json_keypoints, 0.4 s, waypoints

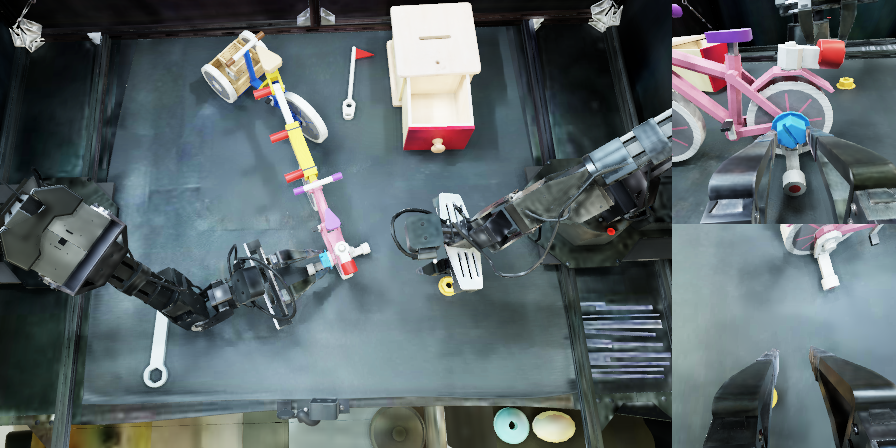R -90 -164 72, -8 53 -84, 99 10 -3, 25. L -81 1 46, 35 -94 -1, -93 -35 -7, 24. Camera -290 -27 914, 30 0 -95, -3 -100 -1
{"right": {"points": [-80.1, -228.3, 172.9, -112.0, -166.8, 72.4, -67.2, -162.2, 71.1]}, "left": {"points": [-123.4, 113.5, 47.3, -101.7, -6.5, 44.2, -61.0, 8.7, 47.3]}}

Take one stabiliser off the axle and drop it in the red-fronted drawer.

{"right": {"points": [-25.7, -184.2, 119.8, -70.1, -101.0, 42.3, -27.0, -90.5, 41.6]}, "left": {"points": [-123.4, 113.5, 47.2, -90.6, -2.3, 44.8, -71.9, 4.6, 46.3]}}
